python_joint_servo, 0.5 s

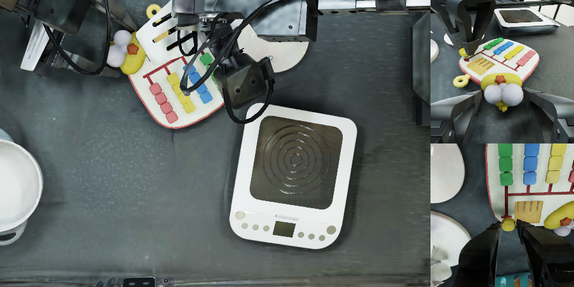R joints -4 16 15 -1 56 -123, 37 -62 49, 3 4 -100, -51 86 2, 17. L joints 17 24 46 49 -48 -20, 7 25 19, -35 -82 -46, -93 37 4, 56. Camera -114 -1 884, 0 -11 -99, 0 -99 11
right.servo_j([-0.078, 0.282, 0.259, -0.026, 0.974, -2.154])
right.gripper.move(0.017)
left.servo_j([0.300, 0.412, 0.803, 0.863, -0.838, -0.345])
left.gripper.move(0.056)

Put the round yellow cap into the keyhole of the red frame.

right.servo_j([-0.070, 0.281, 0.274, -0.024, 0.971, -2.147])
right.gripper.move(0.000)
left.gripper.move(0.015)
